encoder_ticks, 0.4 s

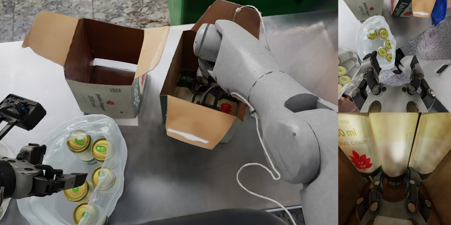R joints 21 -95 -78 -44 -82 -34 -51, 556 -150 43, 0 -1 -100, 41 91 0, 56. L joints 73 43 -95 -129 -63 -6 -47, 315 178 331, 24 -49 -84, -48 -81 34, 85. Camera 180 7 912, 35 -4 -94, -12 -99 0
2288,968,1164,1550,1119,1658,1464,56,2874,2536,972,581,1334,1981,1511,85

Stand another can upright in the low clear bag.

2269,967,1163,1571,1118,1660,1462,32,2874,2536,972,581,1334,1981,1511,86
